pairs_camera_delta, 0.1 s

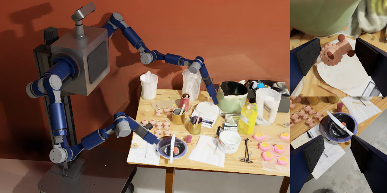R 40 210 1680, 49 40 77, 64 43 -63, 45. L 431 18 2099, 40 73 55, 9 57 -82, 59. Camera 1286, 0 -83 -56

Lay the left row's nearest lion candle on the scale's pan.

R: position x=+0 y=+0 z=+0 grip=+1 | L: position x=-1 y=+8 z=+5 rotation rx=+0.0 ry=-0.2 rz=+0.1 grip=-11
